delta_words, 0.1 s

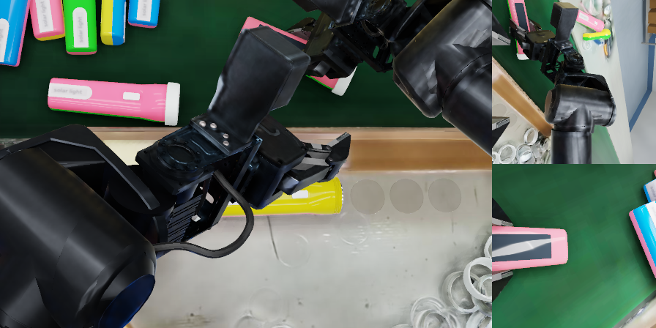R 227 871 370, -42 89 20, 42 0 91, 43. L 176 606 187, 70 53 49, 68 -27 -68, 73. Camera 868, 18 96 22, 98 -19 0

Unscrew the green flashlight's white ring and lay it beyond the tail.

R up 1 away 2 tipaway 0 close 43 L right 0 tipaway 0 open 1
